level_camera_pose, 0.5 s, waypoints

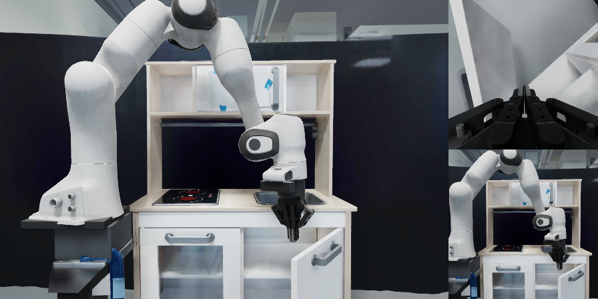R 190 262 791, 5 100 -2, -70 5 71, 2. Camera 437, 0 3 100, 100 0 0
R547565448505600498430505571002

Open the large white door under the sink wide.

R553571436508599493422510562000
